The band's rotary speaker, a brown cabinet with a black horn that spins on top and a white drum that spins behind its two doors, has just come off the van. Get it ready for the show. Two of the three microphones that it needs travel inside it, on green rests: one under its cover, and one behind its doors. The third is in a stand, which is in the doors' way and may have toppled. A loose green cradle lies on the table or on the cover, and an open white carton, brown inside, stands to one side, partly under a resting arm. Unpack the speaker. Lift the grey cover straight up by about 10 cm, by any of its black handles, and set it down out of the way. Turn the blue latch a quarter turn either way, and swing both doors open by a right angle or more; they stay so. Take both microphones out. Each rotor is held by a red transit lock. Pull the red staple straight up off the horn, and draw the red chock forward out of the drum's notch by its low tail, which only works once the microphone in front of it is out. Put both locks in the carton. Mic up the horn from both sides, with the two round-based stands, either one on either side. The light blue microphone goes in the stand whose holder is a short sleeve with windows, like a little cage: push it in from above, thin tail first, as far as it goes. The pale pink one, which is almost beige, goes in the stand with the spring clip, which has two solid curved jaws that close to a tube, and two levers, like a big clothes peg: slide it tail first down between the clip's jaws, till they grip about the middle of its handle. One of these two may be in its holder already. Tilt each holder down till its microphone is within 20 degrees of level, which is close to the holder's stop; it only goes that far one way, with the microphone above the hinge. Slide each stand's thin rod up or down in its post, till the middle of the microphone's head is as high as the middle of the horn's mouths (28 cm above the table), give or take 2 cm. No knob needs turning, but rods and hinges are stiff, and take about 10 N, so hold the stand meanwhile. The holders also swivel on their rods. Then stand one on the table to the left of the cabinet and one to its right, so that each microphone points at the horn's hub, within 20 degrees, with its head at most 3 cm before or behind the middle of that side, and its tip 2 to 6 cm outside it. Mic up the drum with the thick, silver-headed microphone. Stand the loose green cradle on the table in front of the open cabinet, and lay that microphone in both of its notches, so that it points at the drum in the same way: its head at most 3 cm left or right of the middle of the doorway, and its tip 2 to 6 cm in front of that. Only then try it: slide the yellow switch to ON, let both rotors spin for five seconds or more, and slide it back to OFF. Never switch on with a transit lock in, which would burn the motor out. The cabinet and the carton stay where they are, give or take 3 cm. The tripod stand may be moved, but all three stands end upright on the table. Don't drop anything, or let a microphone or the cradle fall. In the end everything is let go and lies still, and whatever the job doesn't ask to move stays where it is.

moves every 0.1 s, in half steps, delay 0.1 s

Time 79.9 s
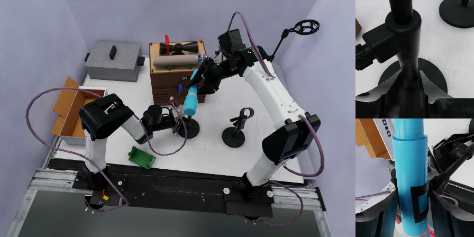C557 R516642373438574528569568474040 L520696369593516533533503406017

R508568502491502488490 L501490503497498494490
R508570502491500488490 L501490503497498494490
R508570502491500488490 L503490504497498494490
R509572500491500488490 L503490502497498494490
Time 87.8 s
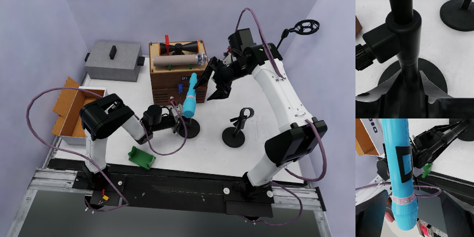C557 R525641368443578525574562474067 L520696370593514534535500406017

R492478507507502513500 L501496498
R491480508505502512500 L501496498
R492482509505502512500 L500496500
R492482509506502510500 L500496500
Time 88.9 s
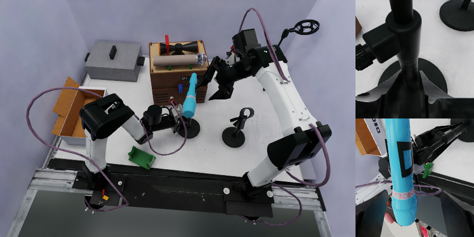C557 R528639366442576530573564476067 L520696370593514534534500406017

R561482498542508491500 L499496502
R563492503542508487500 L499496502
R567498508542510482500 L499496502
R556508511534510485500 L500496500
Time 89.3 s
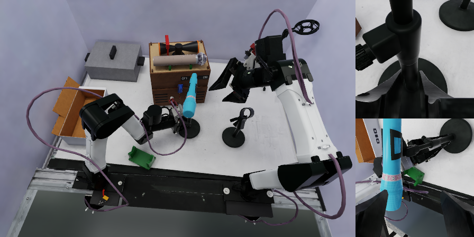C557 R538634362447571545574565484067 L520696370593514534534500406017

R568496506539512480500 L500496500
R572488506542512478500
R559496510534510480500
R570496507534512476500 L501478503
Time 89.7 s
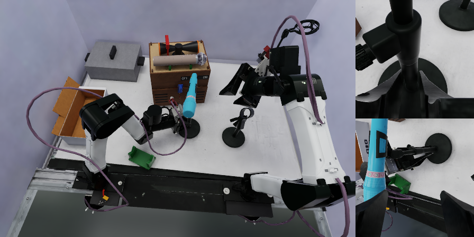C557 R549634358456568559580559491067 L520696370593514534534500406017

R572494506536512472500 L503460504505500496490
R560502511529510477500 L503460502
R570498507531512474500 L506434506509500492490
R574494507534512469500 L510406510514500487490
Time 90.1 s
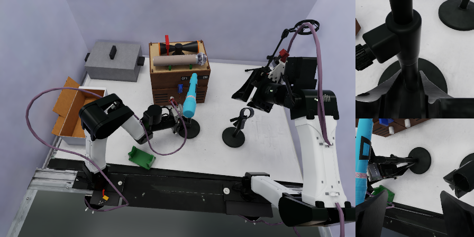C557 R559632355468563571586551494067 L520696369593515533534499406017

R559498513526510474500 L509406512515498486490
R570494510528514470500 L513386514520498481490
R575490510529514466500 L516374516522498478490
R563498515523512472500 L513392517518498480490
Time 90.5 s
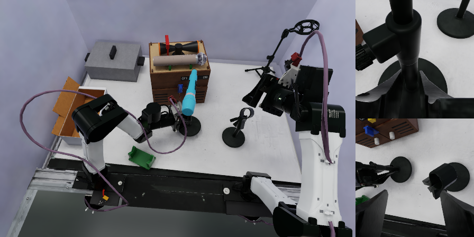C557 R568631352480558579592539494067 L520689369594512533534501406017

R573494509525516468500 L513406519516498484490
R573492509524514465500 L513422519515498486490
R564494513521512471500 L512432516511498488490
R565490511519514470500 L512432516511498488490
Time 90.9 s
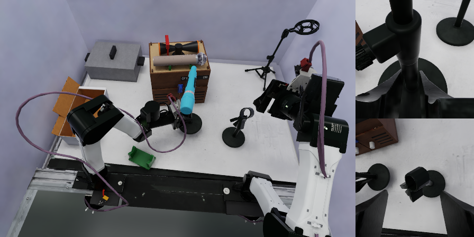C557 R578631349495553585596526490067 L520685369594509533533502406017

R557490514518510471500 L512432516511498488490
R557492514517510473500 L513432517514498487490
R556494515515512477500 L513430517514498487490
R545492518514508480500 L513428517514498487490
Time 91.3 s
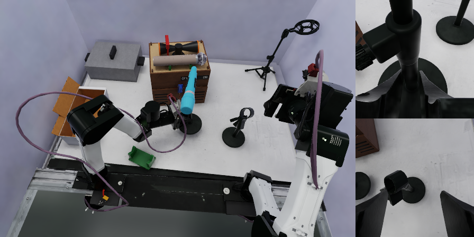C557 R586630347507547588598514485067 L520685369594509533533502406017

R538492519513506482500 L513428517514498487490
R533492519512504484500 L513428517514498487490
R531492518511506485500 L513428517514498487490
R531492518511506488500 L513428519514498487490
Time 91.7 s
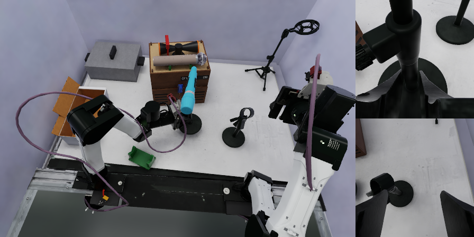C557 R590629346513544589598506482067 L520685369594510533533502406017

R531494518511506488500 L513428519514498487490
R530494517510506490500 L512430516514498487490
R521494519509502492500 L509444512511498488490
R515494522509500496500 L508452511510498490490
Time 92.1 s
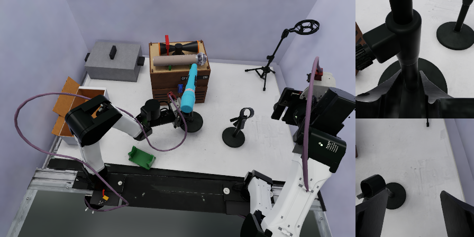C557 R593629345518542589598501479067 L521682370594507533533503406017

R513494521508500498500 L508456511509498492490
R511496522510500499500 L508456511509498492490
R508496523510500499500 L508456511509498492490
R508496523509498500500 L508456511509498492490
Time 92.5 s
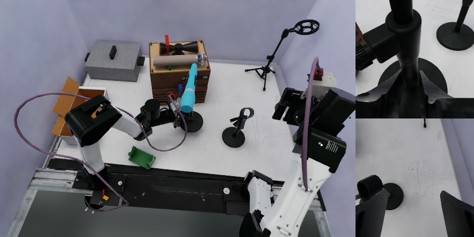C557 R594629345519542589598500479067 L521682370594507533533503406017

R508496523509500500500 L508456511509498492490
R510496524507500499500 L506458510509498492490
R508496523507498499500 L504464509507498492490
R510496524507500499500 L501478507505498496490
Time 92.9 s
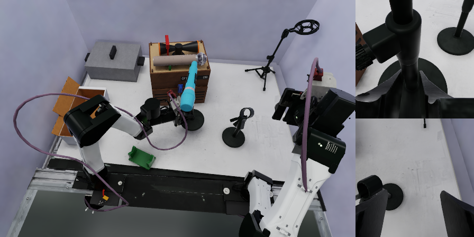C557 R594629345519541589598500479067 L522679371594504534533504406017

R510496524509500500500 L500490504
R508496523509500500500 L499496502
R510496524509500500500 L499496502
R508496523509500500500 L499496502
R510496524509500500500 L498496503
R508496523508500502500 L498496503
R509496521506500501500 L498496503
R508496523506500501500 L499496502
R508496523506500501500 L499496502
R508496523506500501500 L501496503
R509496521508500502500
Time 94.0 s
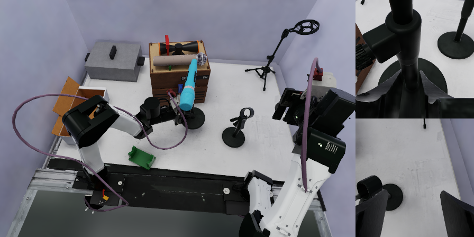C557 R594629345520541589598499479067 L522677371594502534533505406017

R509496521506500501500
R509496521506500501500 L498498503
R508496523506500501500
R508496523506500501500
R508496523508500502500 L480502503500486500490
R509496521506500501500 L461506501498474499490
R509496521506500501500 L435512498497458498490
R508496523506500501500 L413526495493448501490
R508496523506500501500 L408534492491442500490
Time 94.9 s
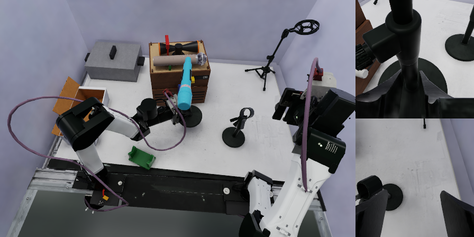C557 R594629345520541589598499479067 L517675372590501544544506410017

R508496523506500501500 L405534497489440499490
R509496521506500501500 L402528502491436495490
R509496521506500501500 L399524505492434493490
R509496521506500501500 L396522506492432493490
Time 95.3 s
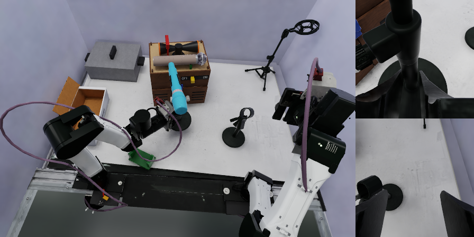C557 R594629345520541589598499479067 L505679370576505565564505424017

R508496523506500501500 L391522505492432493490
R508496523506500501500 L387524510492432493490
R509496521506500501500 L380528513491432495490
R509498521506500501500 L376534520490434497490
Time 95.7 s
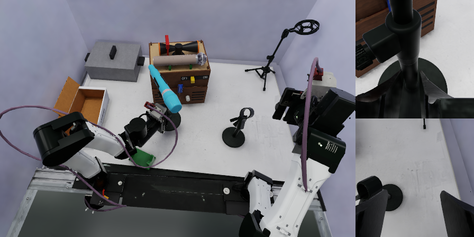C557 R594629345520541589598499479067 L492679371555504583583503445017

R507498520506500501500 L374536523489436499490
R507498520506500501500 L398538518488450500490
R505500519506500501500 L399544524487454502490
R508500518506500501500 L394552530485454506490
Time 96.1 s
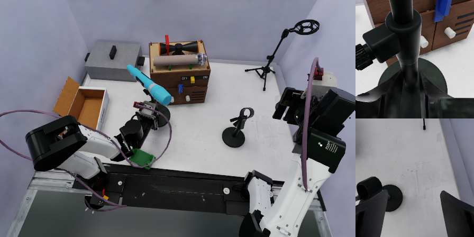C557 R594628345520540589598499479067 L480676374532501595595498468017

R508500518 L407560523485462510490
R506498517506500501500 L411560523484466512490
R505498519506500501500 L417558522482470511490
R505498519506500501500 L411558535482468511490
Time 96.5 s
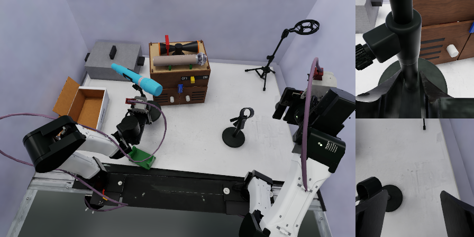C557 R594628346520540589598499479067 L469676380515501599599496485017

R506498517 L408558545481466510490
R506500517 L416552547482466508490
R506500517 L429550556483468506490
R506500517 L439548564484468505490
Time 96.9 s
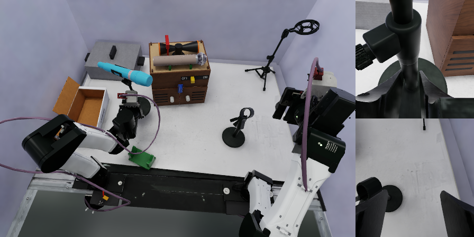C557 R594628346520540589598499479067 L455677387498503600600497502017

R506498517 L438548569484468505490
R506498517 L439548571484468505490
R506498515 L441548572482466504490
R504498514 L445550573482466504490
